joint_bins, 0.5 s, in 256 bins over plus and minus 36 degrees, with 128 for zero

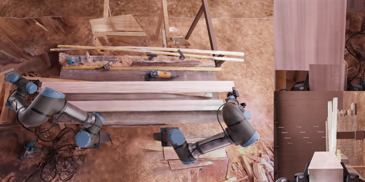R joints -152 -136 -91 -133 214 -89, 415 -954 76, 99 -14 -1, -1 1 -100, 46. L joints -30 -118 -94 -57 90 150, 433 830 74, 0 0 -100, -100 1 0, 49. Camera 9 -29 1357, 30 -3 -95, -2 -100 2

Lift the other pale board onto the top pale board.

128 129 129 126 128 128 18 128 129 129 126 128 128 25
